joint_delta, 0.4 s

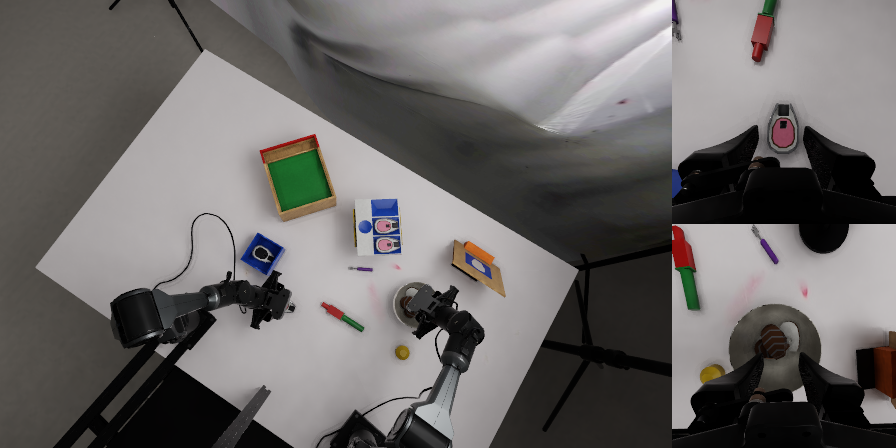R joints -3 113 -79 20 57 -94, 395 -247 83, 5 28 -96, 99 -16 1, 46. L joints -28 96 -26 -70 19 109, 182 97 30, 10 -44 -89, -98 -20 -1, 58. Camera 276 -30 1187, 16 10 -98, 54 -84 0

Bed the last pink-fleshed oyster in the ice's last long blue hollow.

R500497493490515510500 L500512499488504516501
